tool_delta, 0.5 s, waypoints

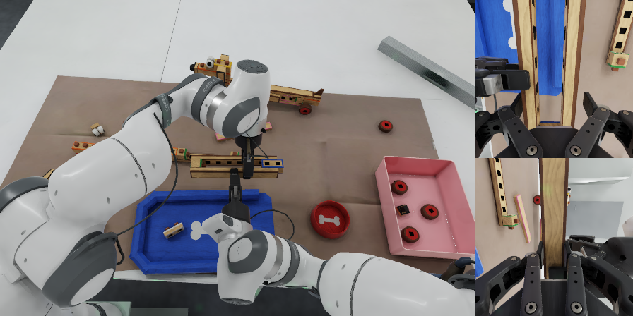R 7 778 403, -3 18 98, 0 -98 18, 32. L 42 792 440, 0 98 -18, -2 18 98, 84. Camera 975, 2 86 51, 100 -2 0

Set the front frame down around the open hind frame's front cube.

R500500500500500500468 L503494499500500501494
